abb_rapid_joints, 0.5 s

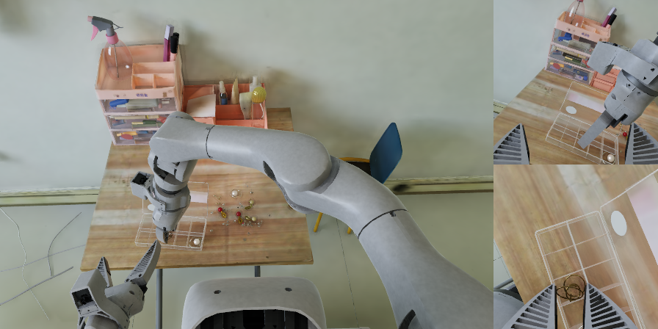R joints 41 17 -107 -49 103 -66 -2, 473 205 47, 9 18 -98, 90 -43 0, 32. L joints 125 -17 -8 -165 -17 25 -12, 345 257 172, 93 0 -35, 11 -94 31, 119. Camera -123 5 995, 66 -1 -75, -3 -100 -1
T_ROB_R: MoveAbsJ [40.8,16.9,-106.8,-49.2,103.1,-65.6,-1.5], vmax, fine, tool0;
T_ROB_R: g_MoveTo 31.9;
T_ROB_L: MoveAbsJ [124.5,-16.6,-8.5,-164.9,-17.0,24.6,-12.2], vmax, fine, tool0;
T_ROB_L: g_MoveTo 118.9;

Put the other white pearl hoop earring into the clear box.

T_ROB_R: MoveAbsJ [40.4,16.0,-107.0,-50.3,103.0,-65.0,-1.7], vmax, fine, tool0;
T_ROB_R: g_MoveTo 46.9;
T_ROB_L: g_MoveTo 118.7;
